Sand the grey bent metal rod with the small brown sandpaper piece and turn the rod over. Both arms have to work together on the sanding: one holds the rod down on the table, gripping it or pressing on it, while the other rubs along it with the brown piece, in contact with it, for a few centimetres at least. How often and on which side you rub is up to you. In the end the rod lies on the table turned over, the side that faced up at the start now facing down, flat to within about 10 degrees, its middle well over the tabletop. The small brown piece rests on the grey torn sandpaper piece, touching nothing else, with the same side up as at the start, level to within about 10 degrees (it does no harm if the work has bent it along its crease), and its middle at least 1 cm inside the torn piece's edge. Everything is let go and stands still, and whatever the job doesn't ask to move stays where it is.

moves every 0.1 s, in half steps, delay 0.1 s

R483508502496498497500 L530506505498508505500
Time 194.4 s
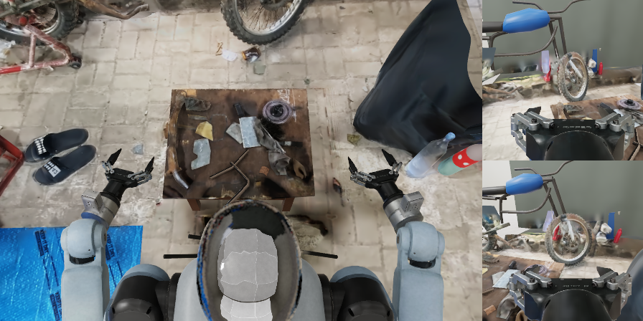C565 R585734366477526594597499524104e594743210 L420734370525529592596501473104e405743214

R465514502494496496500 L558512508496516509500
R441518503488490495500e554466508 L598520515492526515500e412454538
R428524503486488494500e574456516 L620526519490534521500e384438564
R420532501485486492500 L635534514489540522500
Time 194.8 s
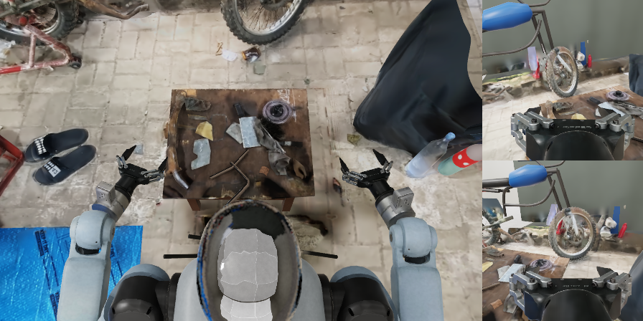C565 R577737367475533591596498527104e600740213 L434737372534535587592508461104e394738221

R419532499485486492500 L632534516489540522500
R420526501485486492492e574464552 L626536518489540523491e394418649
R419524499485486492492e603430566 L622538519489542526491e404400673
R420530494482486491486 L616544515488544529486
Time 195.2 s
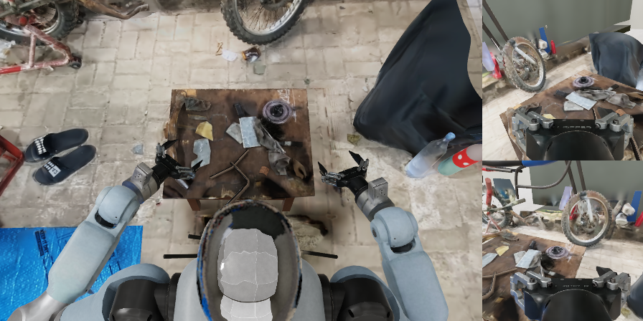C565 R562744367469545584593497536100e613732222 L462744375551549571574517435099e374725246

R420530494482484491490 L611542520488544529491
R422528493483484489485e582418616 L608538519488546529487e495422691
R424530492483484489490e569418626 L603544517488550533490e513396700
R422528488481484489485 L599552517486554539486e535386704
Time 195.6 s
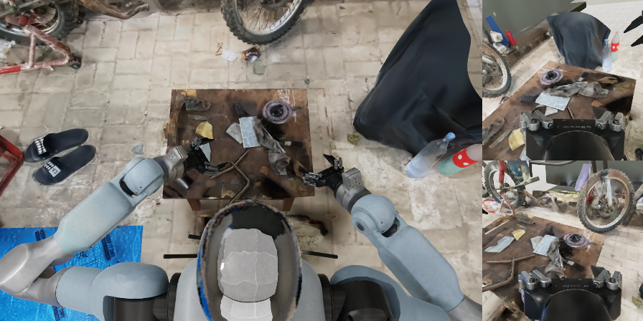C565 R546751366465558573589497545084e631718243 L484752376560563550549521415083e370714280

R427526490481484489489 L596556521485558541490e564394703
R430524491483484489484e514452632 L581558522486558543487e584408686
R434526489480484488489 L561550527491550539491e596426653
R429528485478482487483e490436647 L545544522491544531486
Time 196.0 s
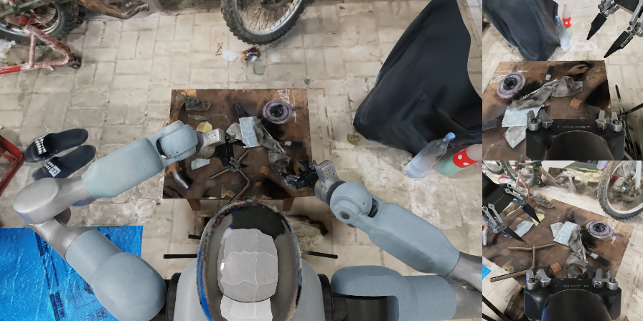C565 R531757363461570560583499555066e636707269 L503763376556581518507518402068e382699315

R426530482477482485488e476432654 L539546514488542529490
R426530477484486486485e464460635 L533546512488542529490
R430528477490490489490e457492610 L526548511490542528494
R445520476495494496494 L514538511491532522500
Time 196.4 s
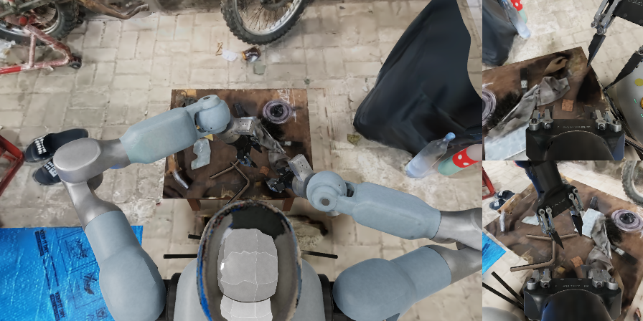C565 R514763357461581545577502564046e631700295 L513774375538592491466505406053e404689336

R465514484 L505530511496522518500e570474536
R480508488 L497516511498510510500e535480516
R491504491e498488510 L496504506
Re502484504 L496500505
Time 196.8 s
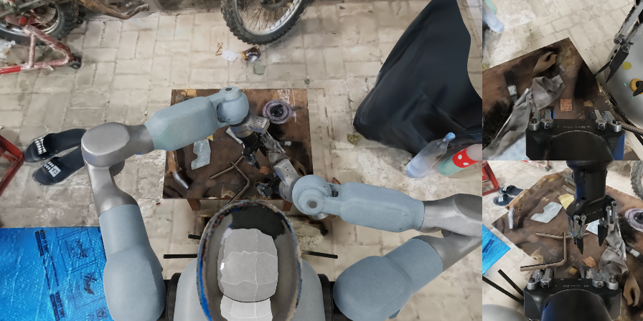C565 R509765355462581545577501564044e627702302 L514778376529594485456500410052e415686342

hold
hold
hold
L499508503
L499516503
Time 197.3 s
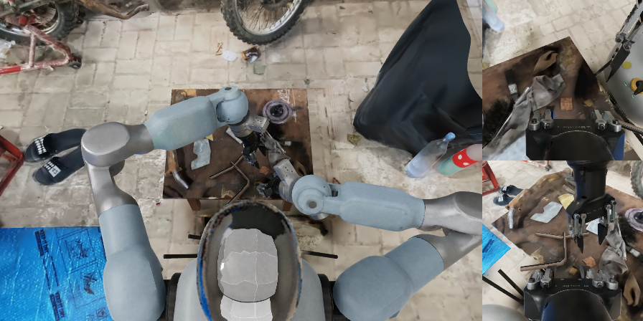C565 R509765355462581545577501564044e627700303 L513778376529594485457499410052e416686342

L500528500500498500495
Re501464511 L503536501500498500494
Re502456513 L503538501500498500492
R504500503 L503538501500498500495
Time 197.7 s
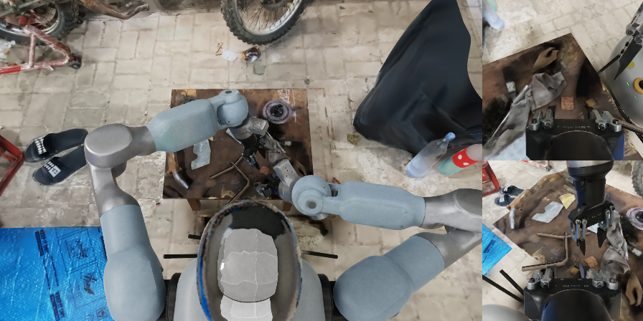C565 R509765355462581544577501564044e627698304 L514783377530594486458499409046e416688342

L502538499500498500494
Re500466509 L504538498
Re499456512 L505536497
L508536498500498500500
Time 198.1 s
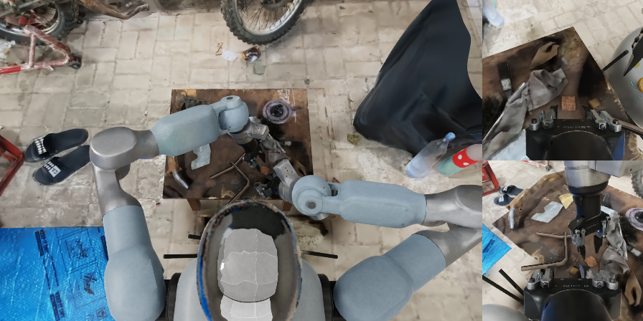C565 R509765355462581544577501564044e627694305 L514790376530594486459499409040e417692342

L508530498
L505524497
Re499470507 L502512499501498502478
Re499472507 L500506500501498502478
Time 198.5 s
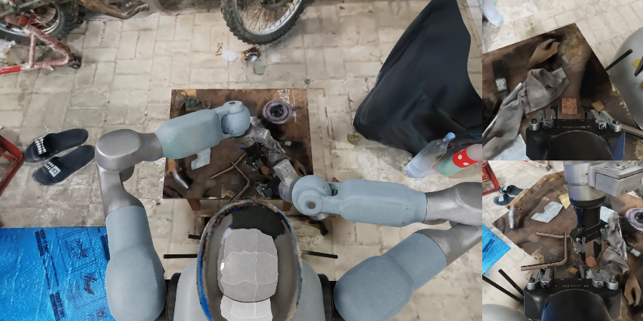C565 R509765355462581544577501564044e627692306 L516795376530594486460499408036e419695342

L500502500500500500485
L502502499500500500492
L500502500500500500492
L500502500500500500492
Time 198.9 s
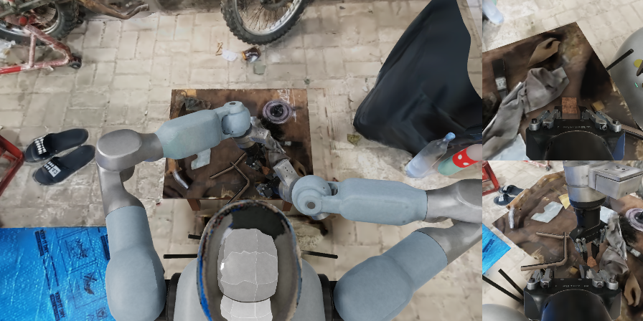C565 R509765355462581545577501564044e626690307 L516795376530594486460499408027e419695342

R495510507 L491474500
R487522514 L482448500
R480540522 L453438504502478499490
R474552524498500496500e464508548 L425444503502456499490
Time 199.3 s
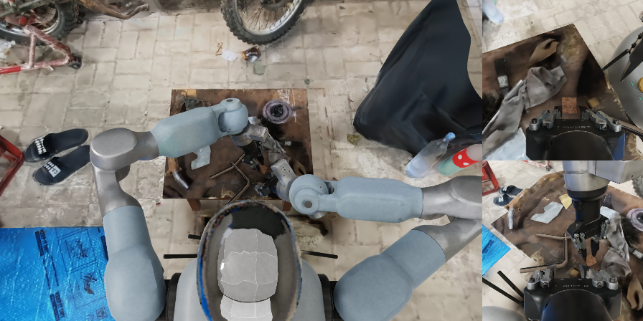C565 R507768357461581545577501564044e624690310 L512789376530595487463499407027e414693340

R475556526498500496494e458506550 L400468497499450498490
R478552532500500496494 L400484493501452497490e398488433
R481556532500500496494 L408506491499452498490e427436450
R478556532 L415516492500452500490
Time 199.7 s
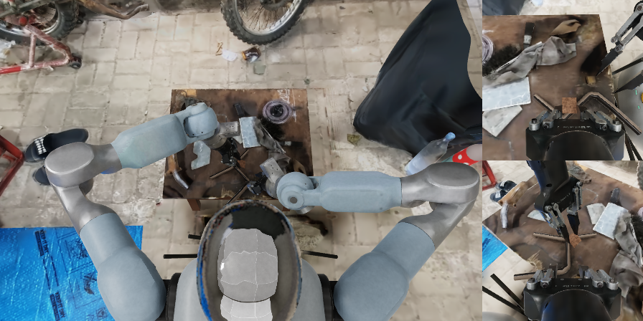C565 R501779362463582544576500565039e616693319 L493784377534594499500499400027e395689330

R481558530499500498495 L438514498502462504490
R481558530 L470512493499472503490e496450493
R486546525501502497495 L495504494499488503490e510458506
R489534519 L496500497
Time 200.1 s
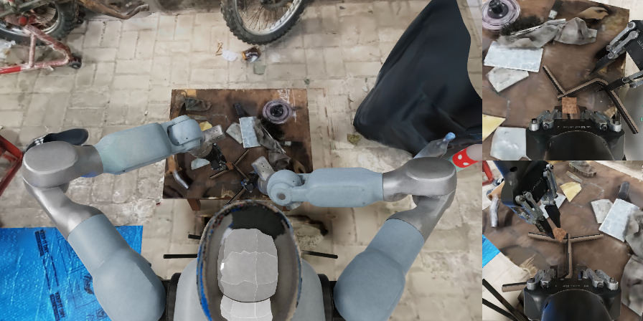C565 R496789368463582543576500565034e610698324 L483787377532594508526499403027e390677325

R497518511500500500466e488498511
R502508504500500500467e496490506 Le503488501
R505500504502500499480 Le503488501
R501498502500500500488
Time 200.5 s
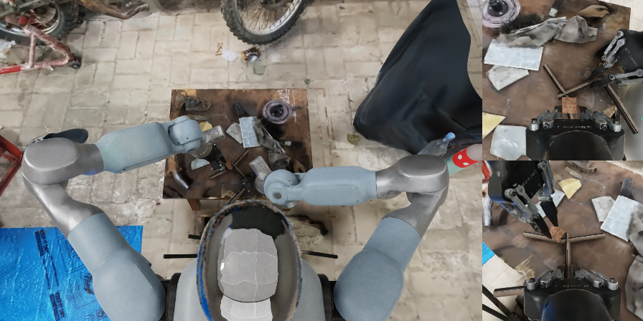C565 R495793370464582544576499565012e607699326 L483787377531595508526500404027e391674326

R501498502500500500488
R501498502500500500488
hold
hold
hold
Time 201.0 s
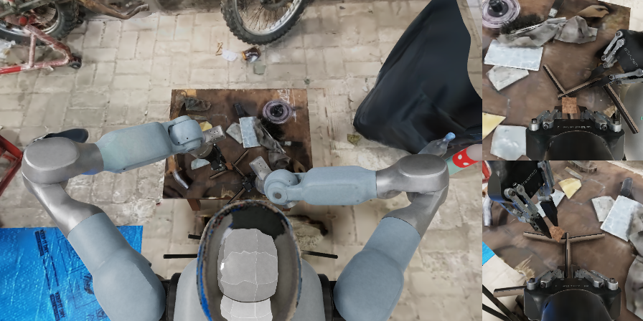C565 R495793370464582543576499565012e607699326 L483787377531595508526500404027e391674326

hold
L501512502
L504526503
L498528501
L496522500e520476512
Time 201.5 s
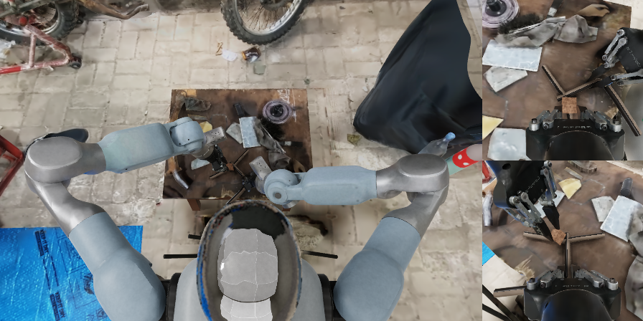C565 R495793370464582543576499565012e607699327 L484790377532594508526499403027e392674327

L495514503e522462511
L486508503
L479508499
L473508496e503472496
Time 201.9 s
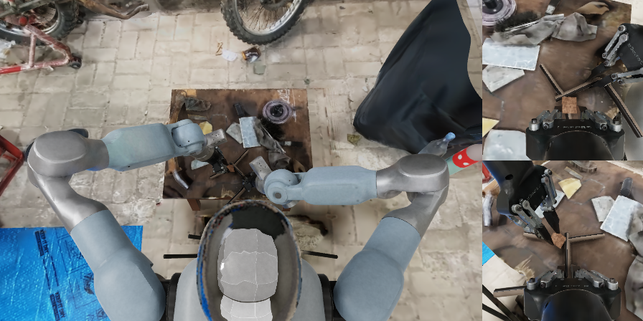C565 R495793370464582543576500565012e607699327 L484791377533594508526499403027e395670329

L469508491e504466495
L464510487
L468510485
L469510484e495478491
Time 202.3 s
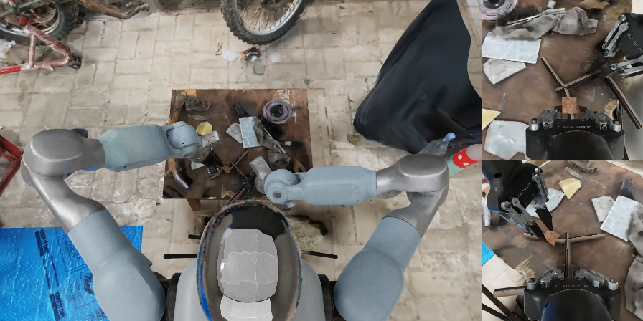C565 R495793370464582543576500565012e607699327 L480792376532594509526500403027e395666328

L469508484e501474493
L467510483
L469508484
L469508484
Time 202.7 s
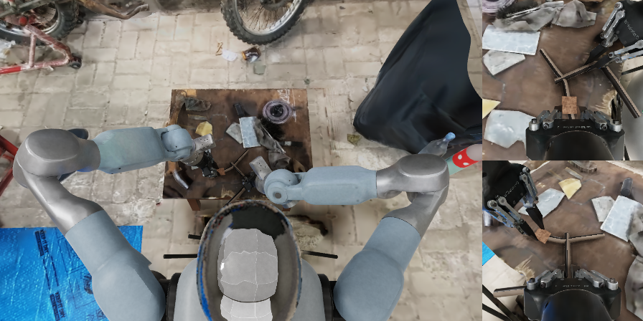C565 R495793370464582543576500565012e607699327 L475792373532594509526500403027e394663326

L471508483e495484491
L471508483e498480492
L474502484
L478496487
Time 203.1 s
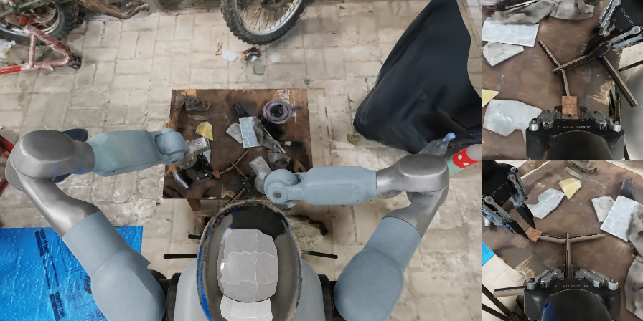C565 R495793370464582543576500565012e607699327 L471793371532594509526500403027e392660324

L496488497
L510484506
L537484519e533484521
L554488531e547486534
